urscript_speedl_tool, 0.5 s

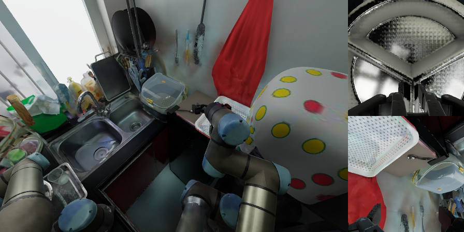R 147 486 495, -3 52 85, -100 -1 -3, 88. L -687 810 174, -1 100 -3, -91 1 42, 25. Camera 1104, 0 75 66, 100 0 0

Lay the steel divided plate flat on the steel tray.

speedl(in_tool([0.000, 0.000, 0.000, 0.00, 0.00, 0.00]), a=5) # right
rq_move(0) # right
speedl(in_tool([-0.002, -0.001, 0.058, 0.00, 0.00, 0.00]), a=5) # left
rq_move(254) # left
